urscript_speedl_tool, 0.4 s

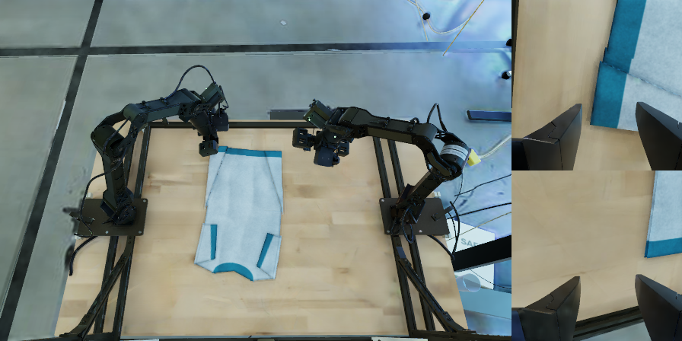R 198 939 509, -26 95 18, -96 -27 6, 38. L -137 988 564, 26 96 -2, 10 -5 -99, 37. Camera 1049, 1 91 41, 100 -1 0

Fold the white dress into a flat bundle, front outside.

speedl(in_tool([0.000, 0.000, 0.000, 0.00, 0.00, 0.00]), a=5) # right
rq_move(133) # right
speedl(in_tool([-0.004, 0.001, -0.002, -0.02, 0.10, 0.21]), a=5) # left
rq_move(134) # left
